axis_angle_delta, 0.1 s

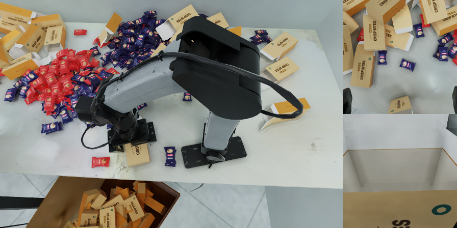R 65 -162 29, -16 -2 -99, 6 -100 1, 89. L 278 441 315, 49 -1 -87, 0 -100 1, 98. Camera -121 -246 599, 43 -7 -90, -18 -98 -1

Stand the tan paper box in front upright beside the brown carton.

right position: 0.1 0.2 0.0; rotation: 0.97 -0.24 0.07 0.4; gripper: 7.3
